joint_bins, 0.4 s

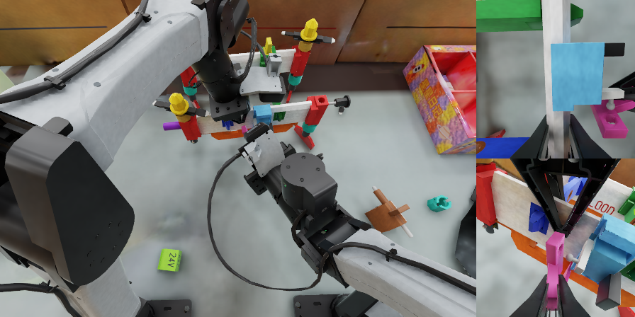R joints 31 73 17 37 6 -15, 316 -32 125, 86 39 -32, 48 -83 28, 8. L joints -23 115 106 -70 14 61, 375 -5 149, 7 -29 -96, -99 -9 -4, 16. Camera 80 6 553, 43 -1 -90, -3 -100 0

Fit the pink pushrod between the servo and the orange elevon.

122 134 121 147 119 139 0 128 128 128 128 128 128 0
